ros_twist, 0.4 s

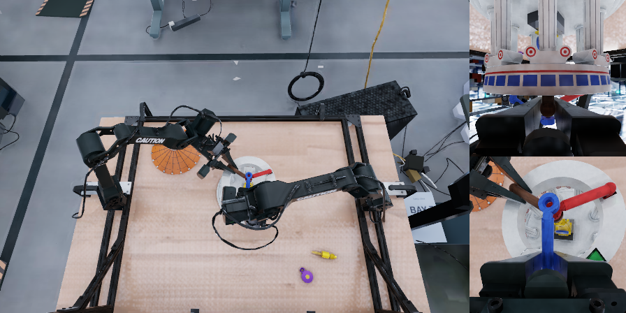R -12 -16 174, 43 21 -88, 0 -97 -23, 13. L 81 29 152, -54 -76 -36, 82 -58 1, 13. Camera -265 1 1040, 41 3 -91, 1 -100 -2

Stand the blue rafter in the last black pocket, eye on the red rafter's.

right_twist: {linear: {x: 0.000, y: 0.001, z: -0.021}, angular: {x: 0.00, y: 0.00, z: 0.00}}
right_gripper: {position: 0.000}
left_twist: {linear: {x: 0.000, y: 0.000, z: 0.000}, angular: {x: 0.00, y: 0.00, z: 0.00}}
left_gripper: {position: 0.000}
